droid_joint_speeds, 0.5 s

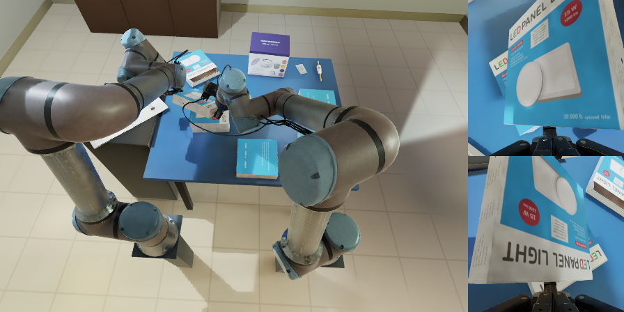R joints 117 -76 111 -150 -91 141, 496 96 162, 37 16 -91, 87 -41 28, 0. L joints 84 -75 106 -129 -112 -68, 583 279 162, 10 -38 -92, -87 42 -27, 0. Camera -189 28 986, 49 1 -87, 5 -100 2

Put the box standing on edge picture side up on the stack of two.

[-0.03, 0.05, 0.08, -0.28, -0.03, -0.27, 1.00, -0.01, -0.04, 0.24, -0.49, 0.01, -0.22, 1.00]
